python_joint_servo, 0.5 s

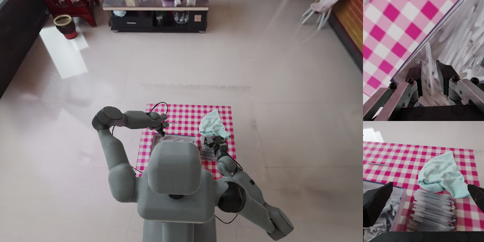R joints -88 41 22 137 57 -31 35, 420 -205 270, 80 13 -58, 15 -99 -2, 100. L joints -34 -63 110 -84 -107 36 -2, 497 160 92, 7 -6 -100, -71 -70 0, 19. Camera -134 -32 1446, 49 3 -87, 5 -100 -1
right.servo_j([-1.541, 0.720, 0.390, 2.393, 0.996, -0.548, 0.611])
right.gripper.move(0.100)
left.servo_j([-0.588, -1.101, 1.912, -1.463, -1.860, 0.634, -0.039])
left.gripper.move(0.019)

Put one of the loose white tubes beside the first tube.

left.servo_j([-0.565, -1.193, 2.020, -1.395, -1.916, 0.538, -0.003])
